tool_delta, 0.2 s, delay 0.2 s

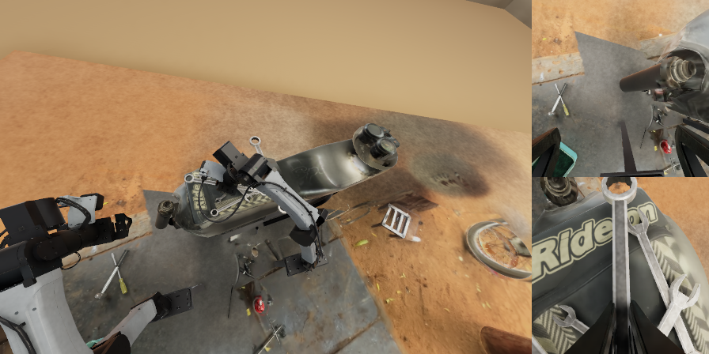R -94 605 276, -51 85 15, 16 -8 98, 14. L -395 584 111, -10 89 45, 97 -1 24, 98. Camera 643, 12 88 46, 99 -13 0

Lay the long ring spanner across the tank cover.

R512501490498506498486
